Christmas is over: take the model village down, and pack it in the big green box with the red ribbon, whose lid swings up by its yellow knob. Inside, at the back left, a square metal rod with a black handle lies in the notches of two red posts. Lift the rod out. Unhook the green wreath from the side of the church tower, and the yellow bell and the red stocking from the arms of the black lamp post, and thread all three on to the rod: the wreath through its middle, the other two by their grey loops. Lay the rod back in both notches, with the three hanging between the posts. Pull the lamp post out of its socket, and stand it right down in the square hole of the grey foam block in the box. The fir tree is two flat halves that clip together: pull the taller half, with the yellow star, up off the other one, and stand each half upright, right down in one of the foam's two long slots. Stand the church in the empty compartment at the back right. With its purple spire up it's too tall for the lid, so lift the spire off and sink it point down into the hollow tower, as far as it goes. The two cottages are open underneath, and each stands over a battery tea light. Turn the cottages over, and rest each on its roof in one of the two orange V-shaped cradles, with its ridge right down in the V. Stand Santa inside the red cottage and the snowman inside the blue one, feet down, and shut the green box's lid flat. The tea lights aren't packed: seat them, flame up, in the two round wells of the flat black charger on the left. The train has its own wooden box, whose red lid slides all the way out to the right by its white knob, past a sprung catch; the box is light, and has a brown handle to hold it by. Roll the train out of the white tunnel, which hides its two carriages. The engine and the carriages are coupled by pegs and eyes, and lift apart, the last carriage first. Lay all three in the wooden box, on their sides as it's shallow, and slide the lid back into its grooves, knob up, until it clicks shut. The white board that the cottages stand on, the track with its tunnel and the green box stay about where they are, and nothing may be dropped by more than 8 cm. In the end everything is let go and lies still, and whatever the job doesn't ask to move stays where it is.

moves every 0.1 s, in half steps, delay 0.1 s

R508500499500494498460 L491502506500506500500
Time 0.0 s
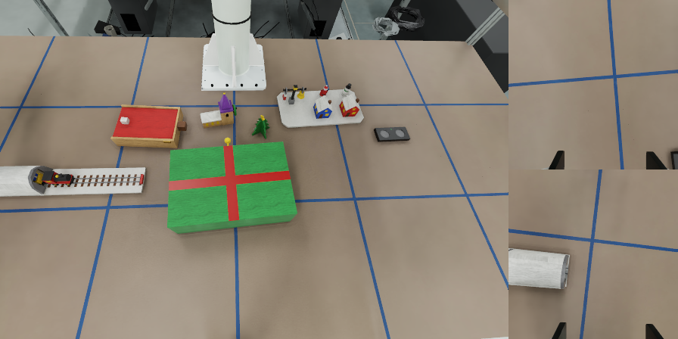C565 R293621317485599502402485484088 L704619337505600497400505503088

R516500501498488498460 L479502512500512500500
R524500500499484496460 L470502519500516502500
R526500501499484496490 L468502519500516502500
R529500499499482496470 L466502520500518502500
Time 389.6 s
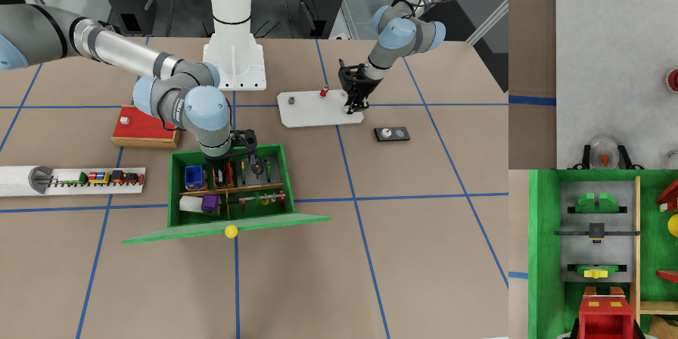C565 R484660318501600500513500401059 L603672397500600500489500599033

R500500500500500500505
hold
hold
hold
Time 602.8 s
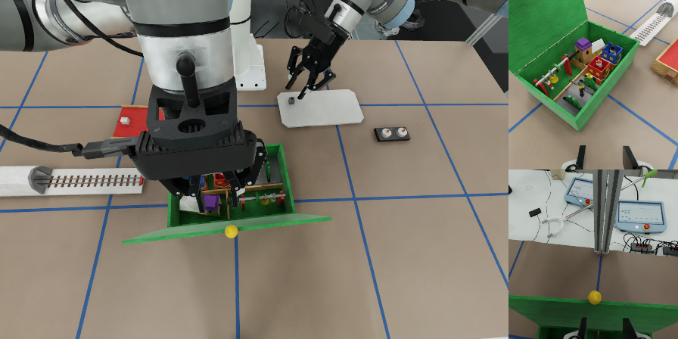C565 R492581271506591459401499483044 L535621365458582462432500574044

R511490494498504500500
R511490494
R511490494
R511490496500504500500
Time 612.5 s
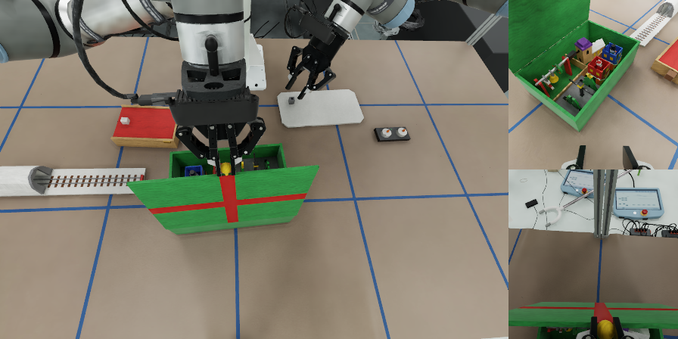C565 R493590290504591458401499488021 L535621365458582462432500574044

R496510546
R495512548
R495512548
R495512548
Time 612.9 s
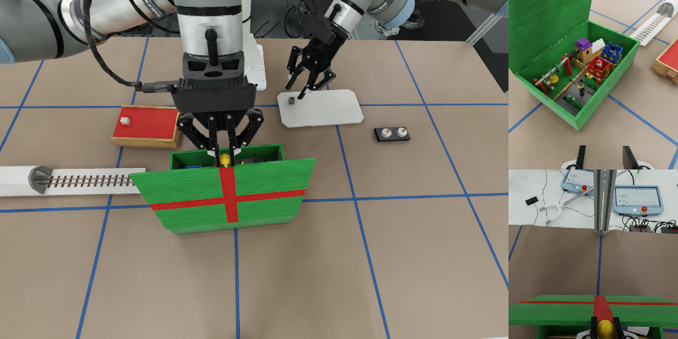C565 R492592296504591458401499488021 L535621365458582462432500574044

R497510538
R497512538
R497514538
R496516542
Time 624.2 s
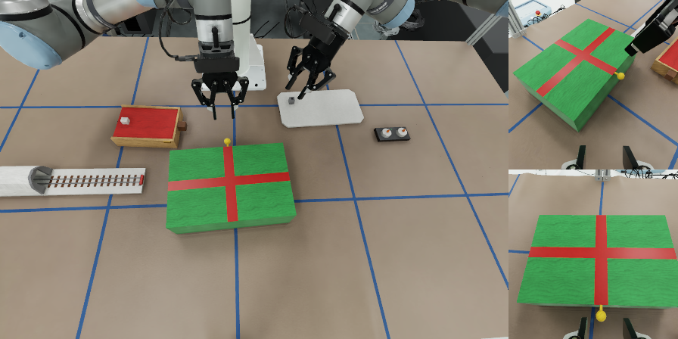C565 R487623344505590458401500488044 L535621365458582462432500574044

hold
hold
hold
hold
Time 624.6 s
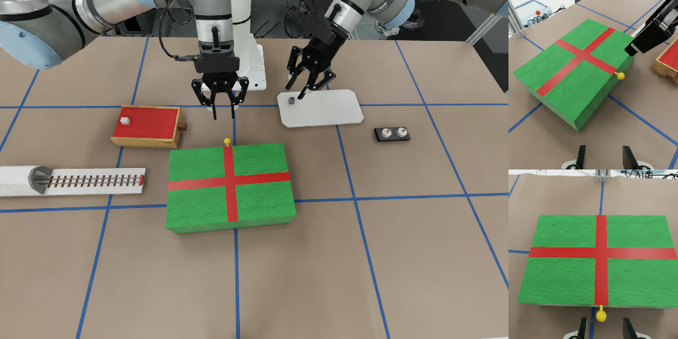C565 R487623344505590458401500488044 L535621365458582462432500574044

hold
hold
hold
hold
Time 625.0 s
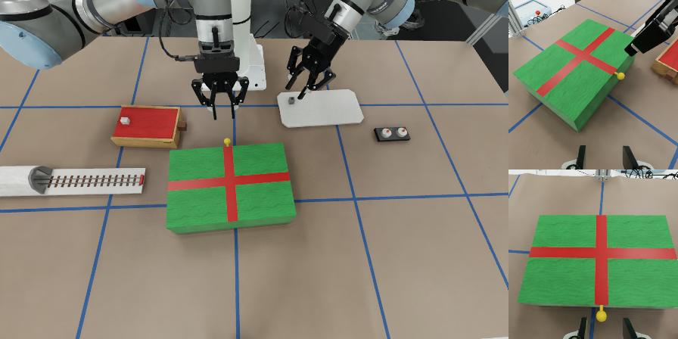C565 R487623344505590458401500488044 L535621365458582462432500574044

done
